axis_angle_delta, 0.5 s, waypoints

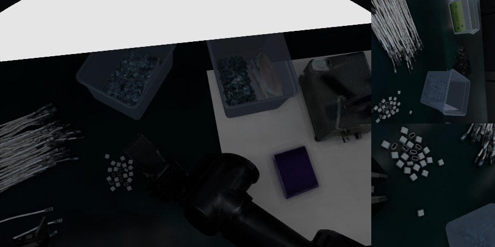R 337 84 18, 39 33 -86, 65 -76 0, 25. L 262 329 177, 81 -20 -55, -25 -97 -1, 107. Camera 160 27 920, 30 -3 -95, -11 -99 0

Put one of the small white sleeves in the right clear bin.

right position: -0.2 -0.5 0.0; rotation: -0.64 0.45 -0.62 1.5; gripper: 0.0
